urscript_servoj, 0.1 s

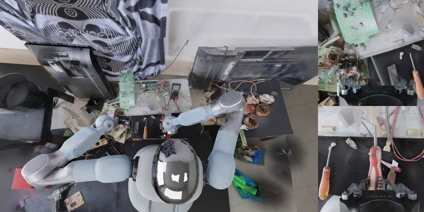R joints 30 73 -94 117 156 8 57, 285 20 87, 12 11 -99, 20 -98 -8, 32. L joints -38 9 97 -130 -103 42 -28, 297 321 143, 28 -14 -95, -20 -98 8, 80. Camera 43 49 1340, 31 2 -95, 7 -100 0
servoj([0.5193, 1.2717, -1.6397, 2.0506, 2.7215, 0.1460, 0.9980]) # right
rq_move(176) # right
servoj([-0.6586, 0.1656, 1.6888, -2.2734, -1.7903, 0.7370, -0.4961]) # left
rq_move(58) # left

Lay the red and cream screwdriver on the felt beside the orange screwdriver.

servoj([0.4398, 1.3413, -1.5884, 2.0359, 2.7622, 0.3064, 1.0548]) # right
rq_move(255) # right
